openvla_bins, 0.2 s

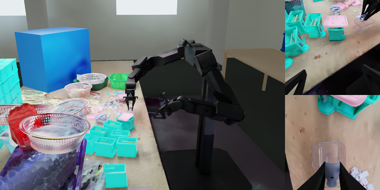R -85 100 1906, -1 100 5, -100 -1 0, 22. L 93 113 1637, -77 43 48, 37 -32 87, 99. Camera 823, 0 -94 -34

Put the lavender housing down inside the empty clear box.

128 137 131 128 128 128 13 128 128 128 128 128 128 253
